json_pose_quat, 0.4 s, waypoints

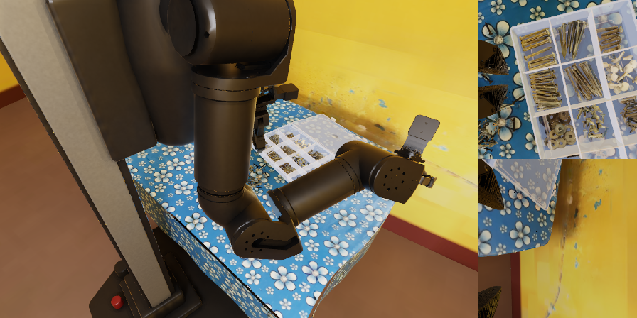R 488 -341 120, 78 21 -59, 28 -96 3, 92. L 266 15 52, 8 -5 -100, -29 -96 2, 12. Camera -205 -534 697, 42 59 -69, 81 -58 0
{"right": {"position": [0.488, -0.341, 0.120], "rotation": [0.052, -0.881, -0.132, -0.451], "gripper": 0.092}, "left": {"position": [0.266, 0.015, 0.052], "rotation": [0.017, 0.988, -0.148, 0.044], "gripper": 0.012}}

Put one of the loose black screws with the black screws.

{"left": {"position": [0.240, 0.045, 0.037], "rotation": [0.002, 0.995, -0.105, -0.001], "gripper": 0.011}}
